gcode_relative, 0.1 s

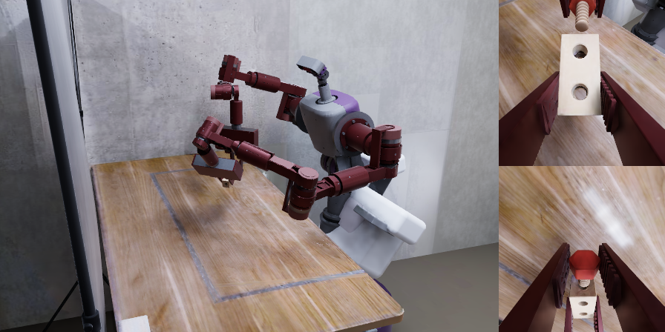R 417 19 159, 0 0 -100, -74 68 0, 25. L 475 82 138, -47 -55 -69, -75 66 -1, 29. Camera 967 1679 804, -32 -88 -34, -94 34 0

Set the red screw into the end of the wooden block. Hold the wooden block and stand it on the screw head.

T1 G91 G1 X1.1 Y0.2 Z-0.2 A0.0 B0.0 C0.0 S0.0
T2 G91 G1 X0.0 Y0.0 Z0.0 A0.0 B0.0 C0.0 S0.0
